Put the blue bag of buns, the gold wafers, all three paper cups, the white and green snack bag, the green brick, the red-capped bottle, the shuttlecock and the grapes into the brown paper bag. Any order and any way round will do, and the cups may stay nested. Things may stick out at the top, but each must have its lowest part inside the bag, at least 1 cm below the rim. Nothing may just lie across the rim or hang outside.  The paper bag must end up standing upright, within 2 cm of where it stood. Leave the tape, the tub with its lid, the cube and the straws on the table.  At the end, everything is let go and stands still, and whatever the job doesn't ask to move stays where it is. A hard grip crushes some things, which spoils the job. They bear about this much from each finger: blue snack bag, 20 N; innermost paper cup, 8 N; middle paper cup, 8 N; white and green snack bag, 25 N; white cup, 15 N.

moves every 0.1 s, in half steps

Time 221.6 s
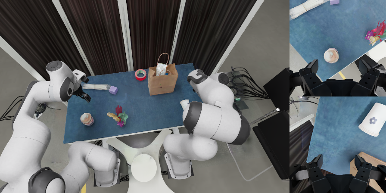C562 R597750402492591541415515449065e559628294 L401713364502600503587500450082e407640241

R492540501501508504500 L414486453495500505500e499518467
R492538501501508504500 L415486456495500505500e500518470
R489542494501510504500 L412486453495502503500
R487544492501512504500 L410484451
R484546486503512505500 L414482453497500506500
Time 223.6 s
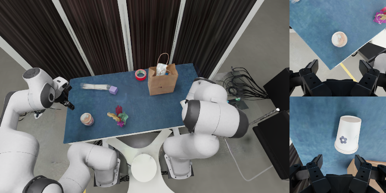C562 R586769383491585552403504475065e559629298 L380713352501600500585499448082e406645235

R480514485505506507500 L492494497
R479510489505504507500
R482504495505504507500
R482500499507504507500
R482498501507504507500
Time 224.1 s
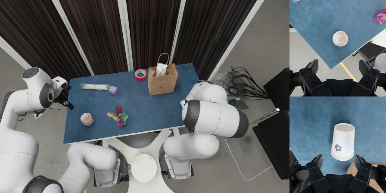C562 R584772379491585552402503479065e559629298 L379713352501600500585499448082e406645235

R482496501507502507500
R482496501509502507500
R484494502509502507500
R485492506509502505500
R491490509509500505500
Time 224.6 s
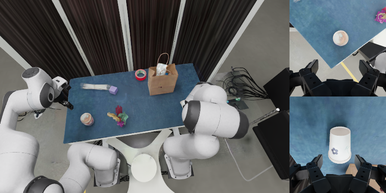C562 R582773376491585552402501481065e559629297 L379712352500600500585500448082e407644235

R492490513508500503500 L502504500
R494490515508500503500 L500504500
R494490515508500503500
R494490515508500503500
R494490515508500503500
R494490515508500503500
R494490515507500505500
R494490515507500505500
R494490515507500505500
R494490515507500505500
R494490515507500505500
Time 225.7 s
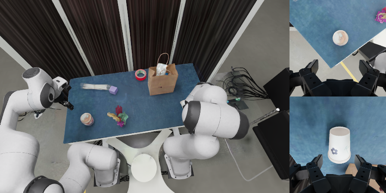C562 R582773377490585552402501480065e559629297 L379713351500600499586500449082e407644234

R494490515507500505500
R496490512506500503500
R499492508
R499496504
hold
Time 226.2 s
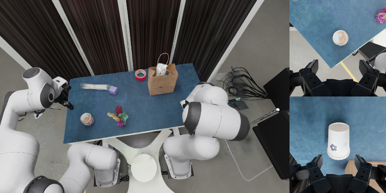C562 R582772378489583555402500480065e559628296 L379713351500600499586500449082e407644234

hold
hold
R500512498504502501500
R501522496506500501500
R503548490510500501500
R508572483512500502500
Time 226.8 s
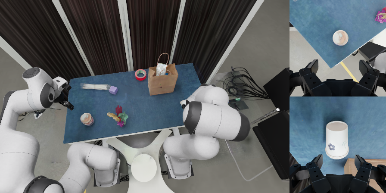C562 R580773378488579560402500480065e560629297 L379713351500600499586500449082e407644234

R513596478514500502500
R516606476510500501500
R515594480
R512584490498500500500
R508574501
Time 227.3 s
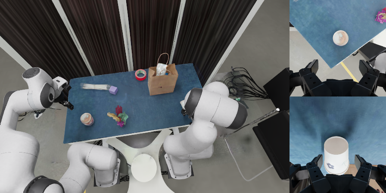C562 R580785374487573567402500481065e563631310 L379713352500600499586500449082e407644235

R509556509
R510552516
R511550520
R508548517
R503544519
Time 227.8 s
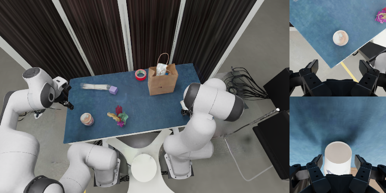C562 R581789376487573568402500481065e564634317 L379713352500600499586500449082e407644235

R499540520
R497536524494498499500
R492534525494498499500
R493532523494498501500
R491532521494498501500
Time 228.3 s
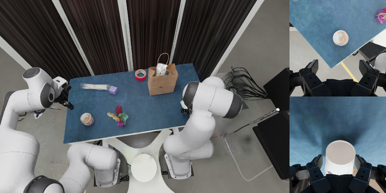C562 R582790379488572568402501481065e564635320 L379713352500600499586500449082e407644235

R492532517494498501500
R492532513494498501500
R493532509492498501500
R493532507492498501500
R493532507492498501500
R493532507492498501500
R493532505492498501500
R493532505492498501500
R493532505492498501500
R493530505492498501500
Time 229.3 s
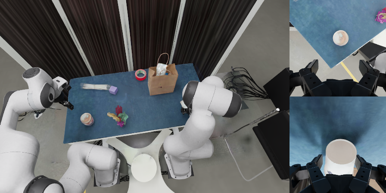C562 R582790380488572568402501481065e564635321 L379713352500600499586500449082e407644235

R493530507492498501500
R493530505492500501500
R494528501494500501500
R496526499494500501500
R496522499494500501500
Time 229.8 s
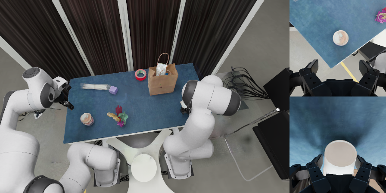C562 R581792381487573568402501480065e563636323 L379713352500600499586500449082e407644235

R496522501494500501500
R496520501
R496520501
R496522501494500501500
R496522501494500501500
R496522499494500501500
R496522499494500501500
R496522499494500501500
R496522499494500501500
R496522499494500501500
R496520501
R496516501
R498510502
